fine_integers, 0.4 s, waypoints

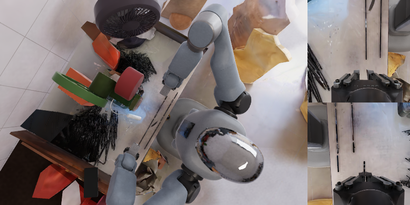R 268 -179 47, 0 1 -100, 100 -3 0, 3. L 251 277 73, -1 -1 -100, -100 1 1, 19. Camera 272 3 1272, 2 -4 -100, -86 -51 0
26802,-17944,4724,-22476,-21901,-132,280,25130,27729,7281,21948,-22237,63,1882

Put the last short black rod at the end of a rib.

24084,-15994,3627,-22153,-22185,13,0,26302,32740,7495,22166,-22120,90,1964
